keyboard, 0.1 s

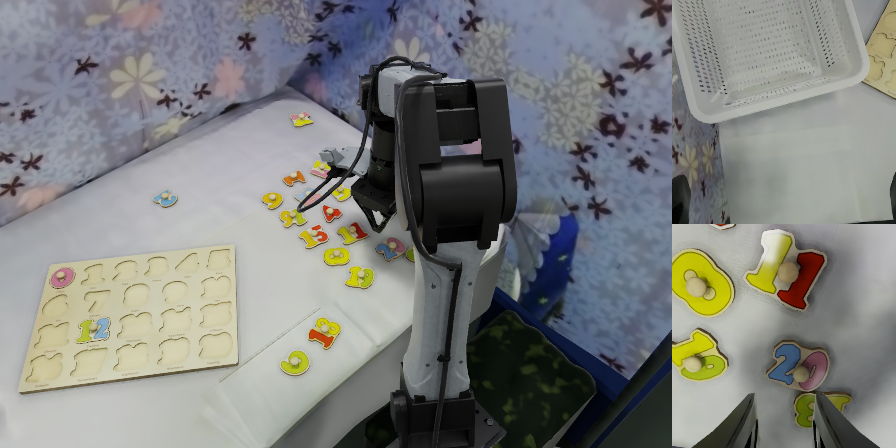R 70 633 589, -3 100 0, 58 2 82, 30. L -455 393 154, -30 87 38, 79 0 61, 98. Camera 707, 0 74 67, 100 0 0

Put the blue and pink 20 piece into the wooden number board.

R> f3 x1
